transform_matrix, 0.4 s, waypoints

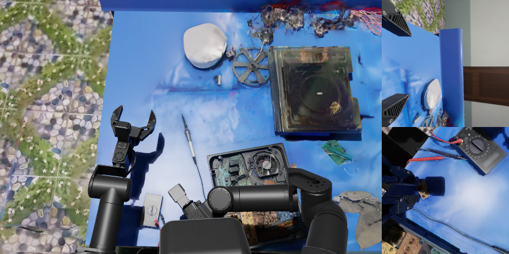R 191 -3 54, -1 0 -100, 62 -78 -1, 22. L 595 226 170, 96 -13 -24, -14 -99 -2, 108. Camera 72 9 1351, 35 2 -94, 2 -100 -1
right matrix: 0.782 0.623 -0.006 0.191 0.623 -0.782 0.005 -0.003 -0.002 -0.008 -1.000 0.054; gripper: 0.022
left matrix: 0.238 -0.141 0.961 0.595 -0.057 -0.990 -0.131 0.226 0.970 -0.024 -0.243 0.170; gripper: 0.108

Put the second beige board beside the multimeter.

right matrix: 0.779 0.627 0.005 0.210 0.627 -0.779 0.001 -0.100 0.005 0.002 -1.000 0.080; gripper: 0.023
